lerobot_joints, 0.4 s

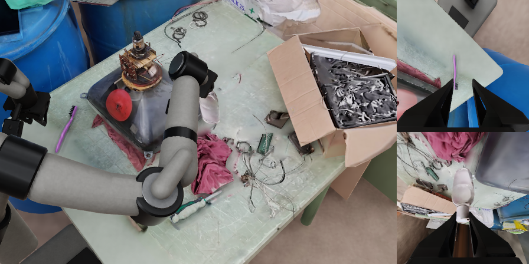R joints -55 39 -44 -98 -73 -50 -57, 566 -105 210, 56 1 -83, -13 99 -7, 24. L joints -99 76 -121 -132 -26 -2 -51, 215 185 117, 3 0 -100, -58 82 -1, 37. Camera 5 -628 1086, 41 41 -82, 70 -71 0
{"right_j1.pos": -55.2, "right_j2.pos": 38.7, "right_j3.pos": -43.8, "right_j4.pos": -98.5, "right_j5.pos": -72.9, "right_j6.pos": -50.3, "right_j7.pos": -56.6, "right_grip.pos": 26, "left_j1.pos": -98.8, "left_j2.pos": 75.8, "left_j3.pos": -120.5, "left_j4.pos": -131.7, "left_j5.pos": -25.7, "left_j6.pos": -2.1, "left_j7.pos": -50.9, "left_grip.pos": 41}

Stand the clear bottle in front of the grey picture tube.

{"right_j1.pos": -62.4, "right_j2.pos": 59.3, "right_j3.pos": -58.0, "right_j4.pos": -122.3, "right_j5.pos": -71.7, "right_j6.pos": -43.6, "right_j7.pos": -48.5, "right_grip.pos": 0, "left_j1.pos": -98.8, "left_j2.pos": 75.8, "left_j3.pos": -120.5, "left_j4.pos": -131.7, "left_j5.pos": -25.7, "left_j6.pos": -2.1, "left_j7.pos": -50.9, "left_grip.pos": 43}
